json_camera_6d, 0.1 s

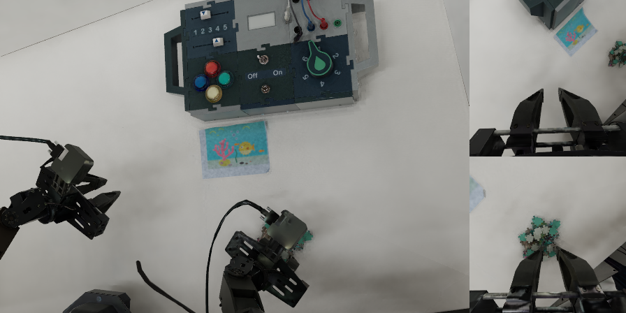R 88 184 829, 43 -4 90, 76 55 -34, 24. L -235 62 824, 49 -17 85, 73 61 -30, 30. Camera 859, -29 -7 -95
{"right": {"position": [0.088, 0.184, 0.829], "rotation": [0.486, -0.831, -0.270, 0.759, 0.555, -0.342], "gripper": 0.024}, "left": {"position": [-0.235, 0.062, 0.824], "rotation": [0.469, -0.774, -0.427, 0.734, 0.610, -0.298], "gripper": 0.030}}

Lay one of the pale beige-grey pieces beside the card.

{"right": {"position": [0.088, 0.186, 0.830], "rotation": [0.482, -0.833, -0.271, 0.759, 0.551, -0.347], "gripper": 0.023}, "left": {"position": [-0.235, 0.062, 0.824], "rotation": [0.468, -0.775, -0.426, 0.735, 0.608, -0.300], "gripper": 0.030}}
